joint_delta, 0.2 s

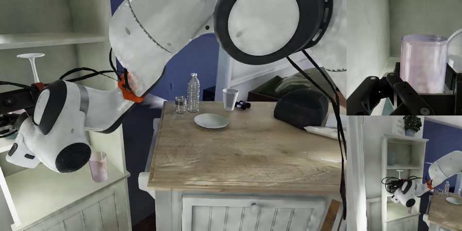R joints 34 41 -9 -87 -138 135 -27, 822 322 242, 100 -1 0, -1 -100 1, 60. Camera 87 479 496, 61 -68 -40, -74 -67 0

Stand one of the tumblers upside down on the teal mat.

R498499503497500501502525
